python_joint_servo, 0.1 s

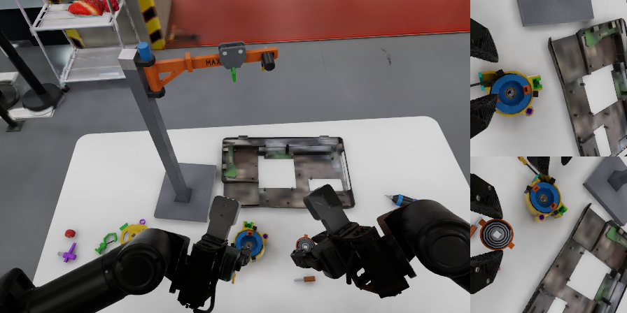R joints -36 -51 41 -123 -110 66 -57, 390 -122 126, 40 26 -88, 54 -84 0, 44. L joints -42 40 -62 -118 107 42 72, 405 45 86, 48 -17 -86, -34 -94 -1, 43. Camera 144 -2 845, 56 5 -82, 1 -100 -5
right.servo_j([-0.621, -0.884, 0.716, -2.153, -1.917, 1.148, -1.000])
right.gripper.move(0.044)
left.servo_j([-0.741, 0.701, -1.088, -2.065, 1.863, 0.742, 1.260])
left.gripper.move(0.043)

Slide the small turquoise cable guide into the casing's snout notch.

right.gripper.move(0.000)
left.servo_j([-0.647, 0.777, -1.080, -2.163, 1.800, 0.654, 1.271])
left.gripper.move(0.040)
